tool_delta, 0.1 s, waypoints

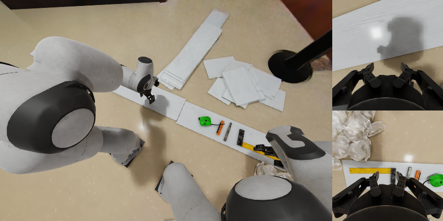R 552 666 -19, 0 100 0, -93 0 38, 55. L -151 730 342, -15 97 -20, 76 -1 -65, 85. Camera 830, 0 94 33, 100 0 0

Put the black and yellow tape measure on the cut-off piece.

R501500500500501500501 L451425511497505484501
